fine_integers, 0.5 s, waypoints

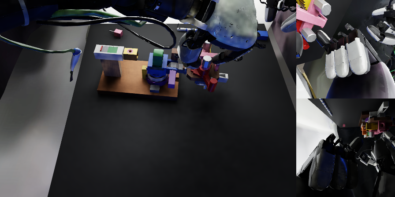R 524 -217 143, -44 81 -39, -89 -43 13, 22, tips 40 96 67, 43 48 72, 23 74 4, 38 72 -10, 49 71 -26. L 457 -71 112, -26 0 -97, 8 -100 -2, 21, tips 34 -96 73, 34 -48 75, 17 -76 7, 31 -76 -4, 42 -80 -24. Camera 138 46 463, 56 0 -83, -4 -100 -3
52416,-21705,14288,-18705,12969,13471,2220,3993,9577,6685,4294,4801,7162,2297,7426,445,3802,7176,-951,4937,7052,-2601,45705,-7098,11225,-31032,-1350,4044,2077,3415,-9605,7344,3448,-4780,7468,1715,-7636,736,3102,-7556,-375,4226,-7953,-2421

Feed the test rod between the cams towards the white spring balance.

52412,-21713,14290,-18703,12973,13468,2577,3993,9546,6680,4292,4872,7138,2302,7427,452,3804,7176,-948,4934,7051,-2604,46753,-7075,14789,-31058,-1352,4009,2809,3412,-9633,7352,3448,-4800,7461,1719,-7637,742,3100,-7556,-377,4226,-7953,-2422
